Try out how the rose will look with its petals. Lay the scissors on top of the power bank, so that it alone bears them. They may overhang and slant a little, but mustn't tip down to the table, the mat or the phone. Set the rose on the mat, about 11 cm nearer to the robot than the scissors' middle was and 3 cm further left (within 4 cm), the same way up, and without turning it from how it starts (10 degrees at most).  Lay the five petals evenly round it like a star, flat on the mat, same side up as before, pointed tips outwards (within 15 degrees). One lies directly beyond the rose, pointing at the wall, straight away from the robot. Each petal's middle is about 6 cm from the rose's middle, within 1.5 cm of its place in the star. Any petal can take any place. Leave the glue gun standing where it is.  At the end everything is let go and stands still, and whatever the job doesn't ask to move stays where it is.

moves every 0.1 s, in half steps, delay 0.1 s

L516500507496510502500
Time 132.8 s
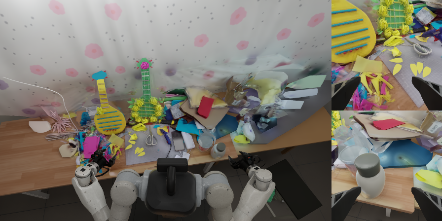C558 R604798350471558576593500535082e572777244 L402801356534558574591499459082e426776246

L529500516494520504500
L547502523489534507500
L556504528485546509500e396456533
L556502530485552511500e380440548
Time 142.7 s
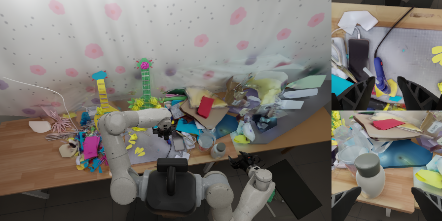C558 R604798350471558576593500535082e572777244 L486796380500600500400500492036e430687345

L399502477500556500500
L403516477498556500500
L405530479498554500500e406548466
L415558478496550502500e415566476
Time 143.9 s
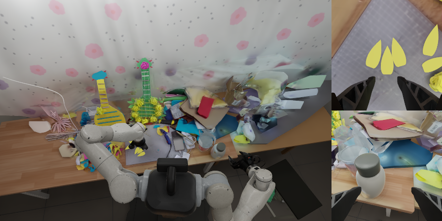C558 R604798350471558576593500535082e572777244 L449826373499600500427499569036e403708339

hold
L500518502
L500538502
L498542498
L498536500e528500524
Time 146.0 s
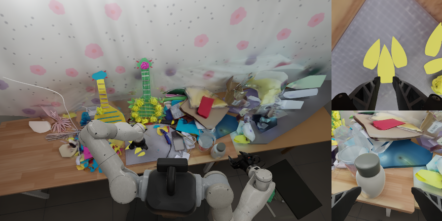C558 R604798350471558576593500535082e572777244 L449829374500600501427499568019e409703343

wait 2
L506500494500484502500
L513500489500468502500
L523500482500444498500
L525500480500424498500
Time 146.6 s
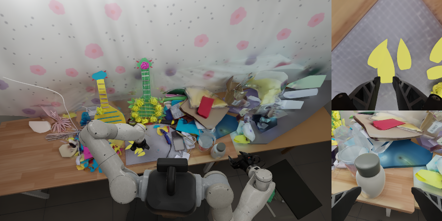C558 R604798350471558576593500535082e572777244 L452829372499600501411499546019e409703343

L524500478498416500500
L523500480498414500500
L523504480500414500500
L526508478500414500500
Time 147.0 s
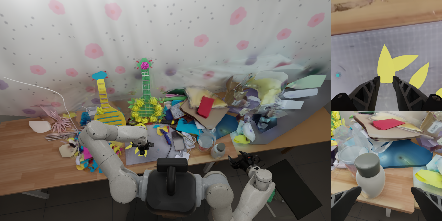C558 R604798350471558576593500535082e572777244 L456829368499600500402499481019e408707343

L524524478498438498500
L519538481500462498500
L511532491500482500500
L506522498
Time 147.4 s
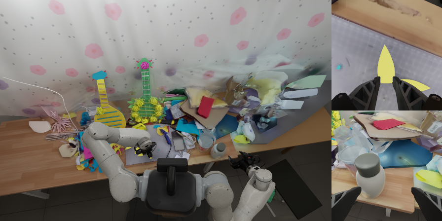C558 R604798350471558576593500535082e572777244 L460835364499600499413499450019e409711345

L502510504500500500518e521490513
L502502502500500500518e521482511
L498498502500500500511
hold
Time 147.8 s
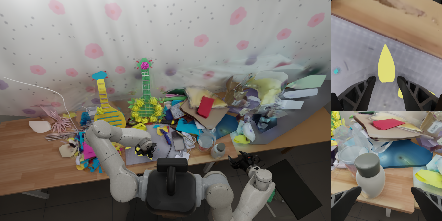C558 R604798350471558576593500535082e572777244 L460836365499600499413499450035e411711346

hold
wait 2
L496482502500506500500
L494464504500512500500
L479456511502538500500
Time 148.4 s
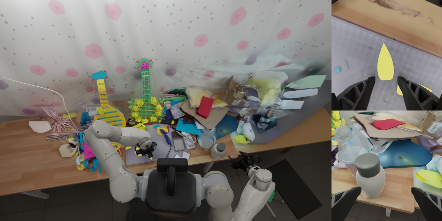C558 R604798350471558576593500535082e572777244 L460832365500600499411499454036e410708345

L463458514502562500500
L451474517500568500500
L449488519500572502500
L442496522502570502500
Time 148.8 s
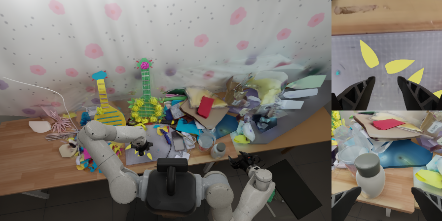C558 R604798350471558576593500535082e572777244 L451826368499600499400499505036e407701340

L442498522500566500500
L451500517500546500500
L461500517500530500500e479508485
L479500509500514502500
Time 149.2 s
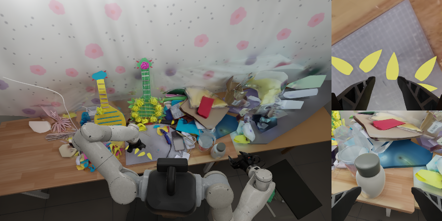C558 R604798350471558576593500535082e572777244 L440826372500600499409500542036e404700337

L494500504
hold
hold
hold
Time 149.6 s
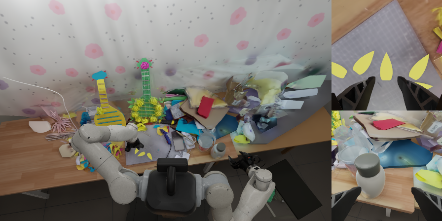C558 R604798350471558576593500535082e572777244 L439826372499600500409499542036e403702337

L502518502
L502536502500498500500
L500540502
L500536502
L500526502
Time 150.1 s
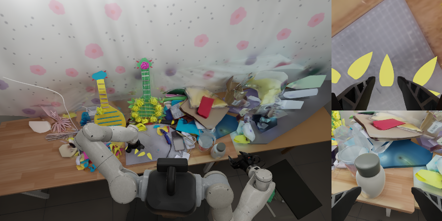C558 R604798350471558576593500535082e572777244 L440834372499600500409499541036e404705339

L502516500
L502508502
L500508502
L500504502502500498480
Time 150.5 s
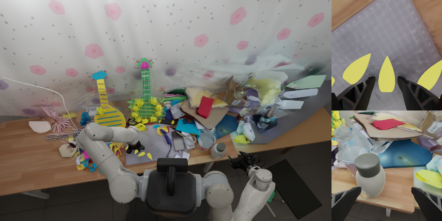C558 R604798350471558576593500535082e572777244 L440836372499600499409499541036e405707341

L502502502500500498480
L502502498498500500489
L500502498500500500493
L500486498500500500493
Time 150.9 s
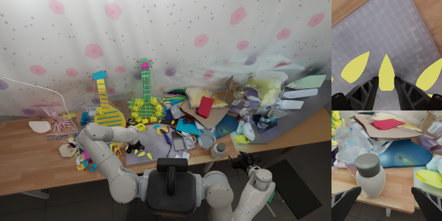C558 R604798350471558576593500535082e572777244 L440836373499600500409499541023e405706340

L500470498500500500493
L500464500
L500464498
L500480498
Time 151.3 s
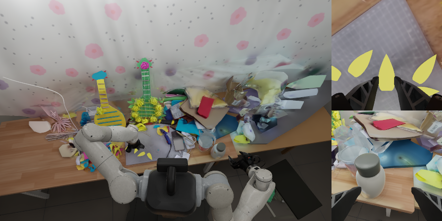C558 R604798350471558576593500535082e572777244 L440829373499600500409499541023e403704338

L500494498
hold
hold
hold
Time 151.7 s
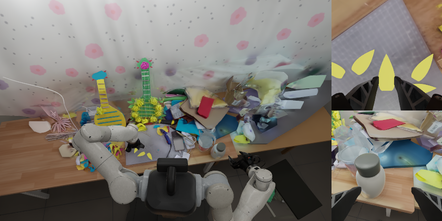C558 R604798350471558576593500535082e572777244 L440829373499600500409499541023e403703338

hold
L508500501500486500490
L520500501500470500490
L534500504500446500490
L538502505500424500490
L538502505500418500490
